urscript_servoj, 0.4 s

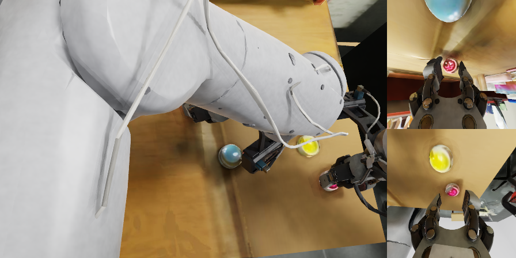R joints -20 -20 2 -124 -9 47 70, 275 -258 30, -1 0 -100, 18 -98 0, 53. L joints -13 -100 36 -78 40 -45 -50, 407 -22 29, 32 18 -93, -54 84 -2, 36. Camera 137 204 704, 30 -29 -91, -8 -96 28
servoj([-0.3483, -0.3558, 0.0314, -2.1616, -0.1638, 0.8125, 1.2297]) # right
rq_move(143) # right
servoj([-0.2221, -1.7440, 0.6326, -1.3665, 0.7015, -0.7940, -0.8785]) # left
rq_move(179) # left

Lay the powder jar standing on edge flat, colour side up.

servoj([-0.2982, -0.3232, 0.0548, -2.2025, -0.1588, 0.8188, 1.2936]) # right
servoj([-0.2524, -1.5821, 0.5870, -1.3794, 0.7049, -0.7831, -0.6148]) # left
rq_move(255) # left
